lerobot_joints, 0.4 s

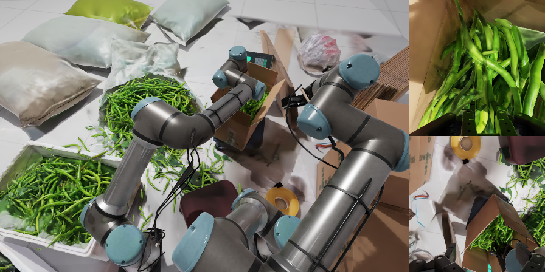R joints 45 -127 110 -95 -70 -42, 374 -329 642, 48 0 -88, -1 100 -1, 88. L joints 49 -38 48 -110 -99 -29, 705 -234 331, 1 -22 -98, 22 95 -21, 25. Camera -136 21 1228, 57 -3 -82, -5 -100 0
{"right_j1.pos": 45.3, "right_j2.pos": -126.8, "right_j3.pos": 110.2, "right_j4.pos": -94.7, "right_j5.pos": -70.5, "right_j6.pos": -41.6, "right_grip.pos": 100, "left_j1.pos": 48.6, "left_j2.pos": -37.7, "left_j3.pos": 48.2, "left_j4.pos": -109.5, "left_j5.pos": -98.8, "left_j6.pos": -29.5, "left_grip.pos": 28}

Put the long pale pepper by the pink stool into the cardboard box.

{"right_j1.pos": 45.3, "right_j2.pos": -126.8, "right_j3.pos": 110.2, "right_j4.pos": -94.7, "right_j5.pos": -70.5, "right_j6.pos": -41.6, "right_grip.pos": 100, "left_j1.pos": 48.7, "left_j2.pos": -38.6, "left_j3.pos": 45.9, "left_j4.pos": -106.5, "left_j5.pos": -99.0, "left_j6.pos": -29.5, "left_grip.pos": 28}
